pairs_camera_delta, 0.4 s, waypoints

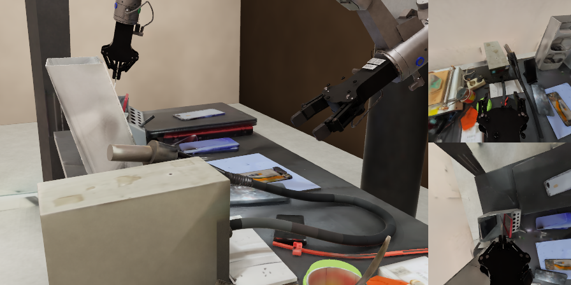R -243 -167 1119, -24 87 42, 96 16 23, 2. L 139 -26 649, -80 60 0, -21 -27 94, 70. Camera 384, 0 -95 -30

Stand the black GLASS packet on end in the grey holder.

R: position x=-2 y=+29 z=+7 rotation rx=+0.3 ry=+0.7 rz=-1.8 grip=-2
